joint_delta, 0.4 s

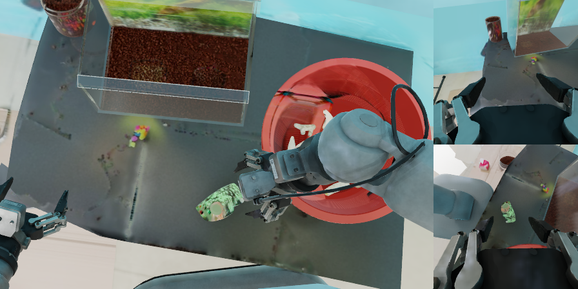R joints -44 35 -23 123 -4 -35 -60, 235 -50 159, -6 46 -88, 98 20 4, 77. L joints 121 -49 -41 -114 -32 0 8, 286 319 123, 75 -24 -61, -31 -95 0, 100. Camera 135 6 1226, 18 -2 -98, -9 -100 0

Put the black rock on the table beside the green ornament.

R214360759539814513757501
